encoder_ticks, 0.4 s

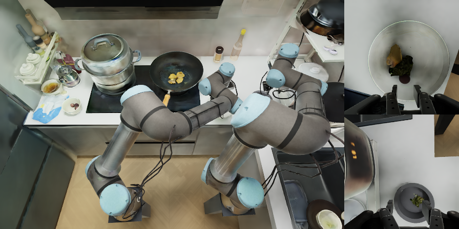R joints 54 -78 101 -120 -101 -32, 521 -553 191, 0 -22 -98, 8 97 -22, 55. L joints 35 -49 72 -111 -88 -159, 536 -233 72, 0 5 -100, -97 -25 -1, 33. Camera -97 48 1067, 50 -2 -87, -5 -100 0
2662,1160,3192,684,903,1682,55,2450,1487,2869,788,1043,241,33

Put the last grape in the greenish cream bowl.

2662,1160,3192,684,903,1682,56,2433,1551,2796,863,1082,228,33
